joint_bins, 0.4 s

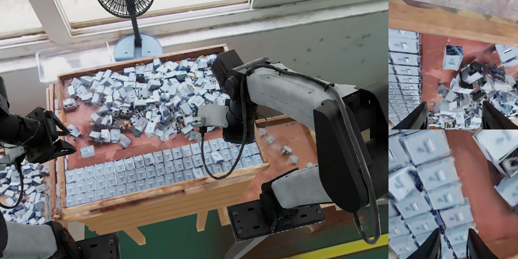R joints 13 77 40 -51 0 -61, 198 -185 49, 4 1 -100, 96 -28 4, 24. L joints 11 83 50 -55 27 -92, 247 201 91, 13 -44 -89, 98 22 4, 47. Camera -116 -6 737, 45 -11 -88, -22 -97 1

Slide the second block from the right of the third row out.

120 110 117 134 124 177 42 113 117 121 140 126 94 126
